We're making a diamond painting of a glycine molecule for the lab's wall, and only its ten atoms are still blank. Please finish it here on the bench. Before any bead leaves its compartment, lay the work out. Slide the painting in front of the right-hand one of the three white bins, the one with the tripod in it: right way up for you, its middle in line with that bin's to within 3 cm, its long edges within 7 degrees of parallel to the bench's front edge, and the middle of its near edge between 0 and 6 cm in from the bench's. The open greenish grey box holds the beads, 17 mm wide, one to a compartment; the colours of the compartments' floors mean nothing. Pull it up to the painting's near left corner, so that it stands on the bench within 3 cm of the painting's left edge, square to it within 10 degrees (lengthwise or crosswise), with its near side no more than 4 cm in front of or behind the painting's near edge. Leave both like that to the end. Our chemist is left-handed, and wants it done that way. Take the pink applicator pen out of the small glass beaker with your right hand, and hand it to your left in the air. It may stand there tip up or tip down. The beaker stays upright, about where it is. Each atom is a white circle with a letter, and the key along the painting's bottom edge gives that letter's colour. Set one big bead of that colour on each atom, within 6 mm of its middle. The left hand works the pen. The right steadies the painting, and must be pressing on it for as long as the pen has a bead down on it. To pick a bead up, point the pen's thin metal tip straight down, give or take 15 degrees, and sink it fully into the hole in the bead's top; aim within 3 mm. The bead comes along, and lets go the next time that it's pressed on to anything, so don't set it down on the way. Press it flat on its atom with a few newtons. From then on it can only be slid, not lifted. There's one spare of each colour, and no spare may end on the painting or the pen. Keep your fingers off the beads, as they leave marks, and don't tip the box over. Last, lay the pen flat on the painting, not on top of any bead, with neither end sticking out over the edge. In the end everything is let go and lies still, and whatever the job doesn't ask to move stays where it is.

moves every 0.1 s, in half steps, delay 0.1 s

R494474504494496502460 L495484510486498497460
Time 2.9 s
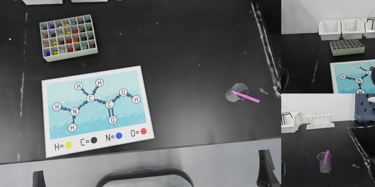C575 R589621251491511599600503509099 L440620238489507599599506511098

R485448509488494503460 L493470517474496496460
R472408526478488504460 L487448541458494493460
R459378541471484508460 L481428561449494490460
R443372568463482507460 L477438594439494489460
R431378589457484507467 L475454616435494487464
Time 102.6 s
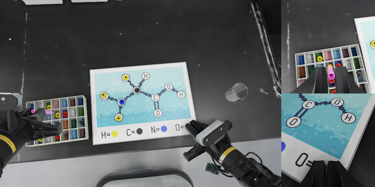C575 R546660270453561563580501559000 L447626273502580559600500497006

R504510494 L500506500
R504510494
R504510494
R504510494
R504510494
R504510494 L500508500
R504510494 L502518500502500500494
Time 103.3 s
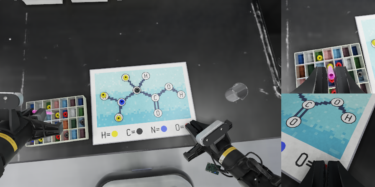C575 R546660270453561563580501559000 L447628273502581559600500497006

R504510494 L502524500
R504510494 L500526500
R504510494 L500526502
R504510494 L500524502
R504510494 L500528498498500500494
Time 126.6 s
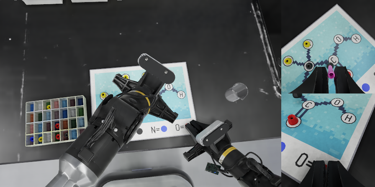C575 R546660270453561564580501559000 L516632288533583544581500441006

R504510494 L516456499509504493494
R504510494 L512452497509504493494
R504510494 L512452497509504493494
R505510492 L512454497509502493494
R505510492 L510458497508502495494
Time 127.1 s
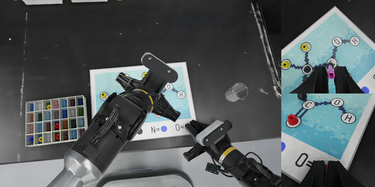C575 R546660270453561564580501559000 L517632288534583545580500440006

R504510494 L506470496506502496494
R504510494 L502484498
R504510494 L498494498
R504510494 L498500500
R505510492
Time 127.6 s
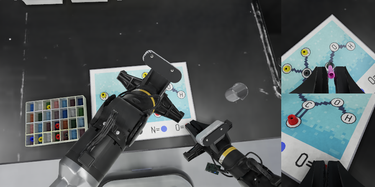C575 R546660270453561564580501559000 L519627288536580547579500439006

R504510494
R504510494
R504510494 L500514502
R504510494 L500524504
R504510494 L500534504
R505510492 L498546504
R505510492 L498548502
R504510494 L498544502
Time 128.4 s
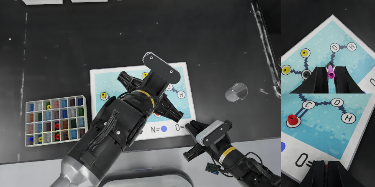C575 R546660270453561564580501559000 L519630289536580548579500439006

R504510494 L498536500
R504510494 L498532500
R504510494 L496538496494498502494
R505510492 L495546492492498503494
R504510494 L491550487487498507494
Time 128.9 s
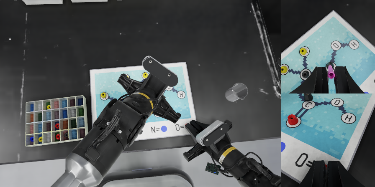C575 R546660270453561564580501559000 L518635289536580548579501439006

R504510494 L489552483487500507494
R504510494 L487552481485500509494
R505510492 L484560477481500511494
R504510494 L487548483487500507494
R505510492 L491536487490500505494
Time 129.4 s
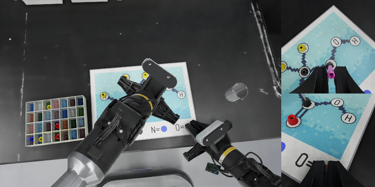C575 R546660270453561564580501559000 L518637288535581546579501439006

R504510494 L494526494494498504494
R504510494 L498516498496498500494
R505510492 L500506500498498498494
R504510494 L502496504502498496494
R504510494 L502484504
R505510492 L502474502
R505510492 L500460502
R505510492 L498452500
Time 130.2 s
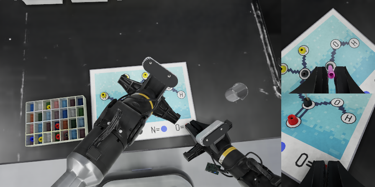C575 R546660270453561564580501559000 L519634289536580547579501439006

R504510494 L483448493498496500494
R504510494 L467446489498492500494
R505510492 L427464478498482500494
R505510492 L394484472498474502494
R504510494 L366506464496468504494
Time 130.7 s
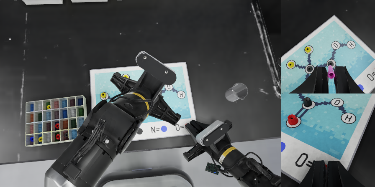C575 R546660270453561564580501559000 L513623286535579549582499442006

R504510494 L357518461496468504494
R505510492 L355518461498466502494
R505510492 L355518461498466502494
R504510494 L357518461498466502494
R504510494 L357520459496466502494
